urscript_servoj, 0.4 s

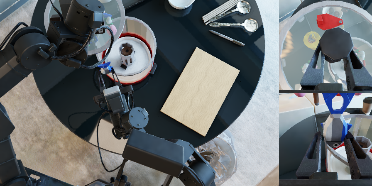R joints 64 133 -80 -77 -21 -28, 379 175 216, 79 62 -3, 62 -79 -2, 32. L joints -38 94 -126 52 56 -29, 472 254 382, 71 34 -62, 42 -91 -1, 26. Camera 239 19 960, 15 6 -99, 34 -94 0
servoj([1.1198, 2.3282, -1.3950, -1.3448, -0.3652, -0.4806]) # right
rq_move(175) # right
servoj([-0.6677, 1.6432, -2.2055, 0.9122, 0.9822, -0.5111]) # left
rq_move(190) # left

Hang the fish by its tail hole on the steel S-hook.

servoj([1.1187, 2.3654, -1.5105, -1.2874, -0.3334, -0.5028]) # right
rq_move(185) # right
rq_move(255) # left
